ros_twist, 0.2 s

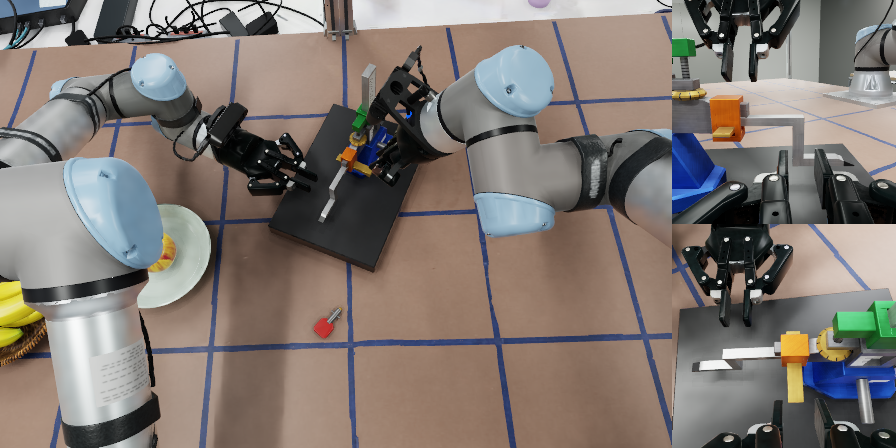R 582 -65 145, 25 42 -87, 86 -51 0, 25. L 584 61 83, -49 -87 0, -87 49 0, 21. Camera 171 -20 808, 41 4 -91, -2 -100 -5

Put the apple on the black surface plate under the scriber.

right_twist: {linear: {x: 0.000, y: 0.000, z: 0.000}, angular: {x: 0.00, y: 0.00, z: 0.00}}
right_gripper: {position: 0.025}
left_twist: {linear: {x: 0.004, y: 0.064, z: 0.005}, angular: {x: 0.04, y: -0.05, z: -0.09}}
left_gripper: {position: 0.021}
